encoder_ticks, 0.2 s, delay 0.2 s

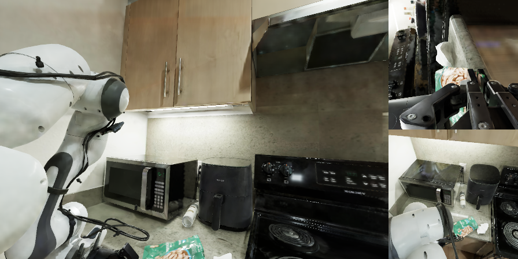R joints 22 41 14 -138 -78 90 91, 375 -9 7, 35 -92 -17, -7 16 -99, 8. Camera -25 -306 391, 92 38 8, 37 -93 4
2300,2509,2212,478,1160,3076,3081,8

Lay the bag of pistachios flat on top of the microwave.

2297,2401,2226,421,1184,3079,3035,0
